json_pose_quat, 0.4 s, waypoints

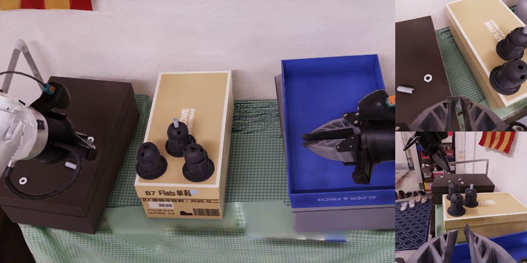R 552 -2 213, 17 93 -34, 98 -18 -1, 15. L 571 362 180, 50 -23 -84, -40 -91 1, 11. Camera -2 3 957, 61 18 -78, 11 -98 -14
{"right": {"position": [0.552, -0.002, 0.213], "rotation": [0.371, -0.629, -0.522, -0.441], "gripper": 0.015}, "left": {"position": [0.571, 0.362, 0.180], "rotation": [0.065, 0.938, -0.196, 0.280], "gripper": 0.011}}

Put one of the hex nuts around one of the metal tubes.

{"left": {"position": [0.600, 0.264, 0.193], "rotation": [0.085, 0.914, -0.195, 0.344], "gripper": 0.000}}
